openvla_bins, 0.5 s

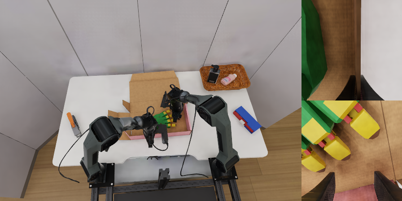R 168 84 1116, 22 51 83, 25 -85 46, 47. L -8 201 1040, -1 47 88, 8 88 -47, 2. Camera 1051, -2 -48 -88

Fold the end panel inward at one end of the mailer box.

132 128 129 126 129 129 118 128 127 114 131 134 142 0
